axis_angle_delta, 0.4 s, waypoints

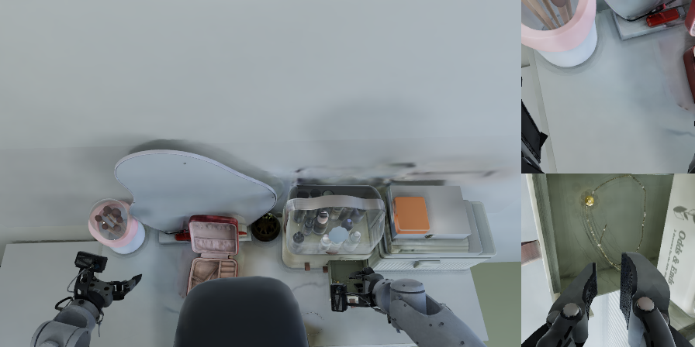R 320 -309 125, 41 24 -88, 90 1 43, 18. L 353 347 202, 78 -21 -59, -25 -97 1, 121. Camera 76 -31 1299, 45 -1 -89, -3 -100 0

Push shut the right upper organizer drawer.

right position: -4.8 -1.5 0.6; rotation: 0.35 -0.93 0.11 16.4; gripper: 0.1
